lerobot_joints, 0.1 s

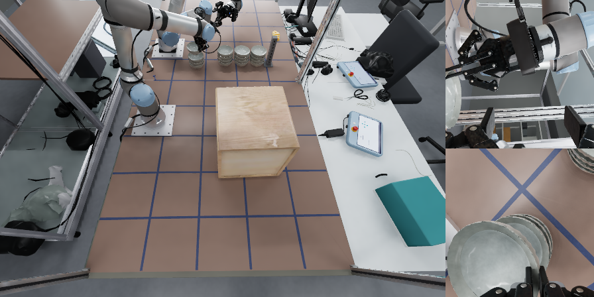R joints 129 -78 105 -115 -74 -7, 285 119 165, -21 20 -96, 69 -66 -29, 10. L joints -65 -119 -91 -158 62 93, 377 261 301, -60 -79 9, 6 7 100, 75. Camera 415 -1128 997, 2 48 -88, 100 -1 2
{"right_j1.pos": 128.7, "right_j2.pos": -77.9, "right_j3.pos": 105.3, "right_j4.pos": -115.4, "right_j5.pos": -74.4, "right_j6.pos": -6.8, "right_grip.pos": 11, "left_j1.pos": -65.3, "left_j2.pos": -118.5, "left_j3.pos": -90.9, "left_j4.pos": -157.5, "left_j5.pos": 62.3, "left_j6.pos": 93.1, "left_grip.pos": 84}

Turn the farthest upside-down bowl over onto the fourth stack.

{"right_j1.pos": 128.7, "right_j2.pos": -77.7, "right_j3.pos": 105.4, "right_j4.pos": -115.2, "right_j5.pos": -74.4, "right_j6.pos": -6.1, "right_grip.pos": 1, "left_j1.pos": -65.3, "left_j2.pos": -118.5, "left_j3.pos": -90.9, "left_j4.pos": -157.5, "left_j5.pos": 62.3, "left_j6.pos": 93.1, "left_grip.pos": 85}
